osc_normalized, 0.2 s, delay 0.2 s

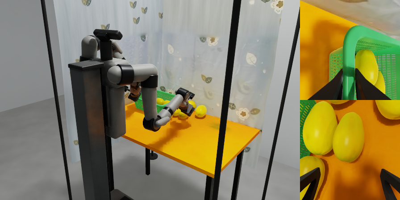R 504 -147 84, 60 37 -71, 18 -93 -33, 84. L 460 250 104, 63 48 -62, 71 -3 70, 16. Camera -812 -937 720, 72 60 -34, 64 -77 0

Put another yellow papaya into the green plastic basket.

[0.032, 0.034, -0.043, 0.028, -0.039, -0.020, -0.78, 0.000, 0.000, 0.000, 0.000, 0.000, 0.000, 0.80]
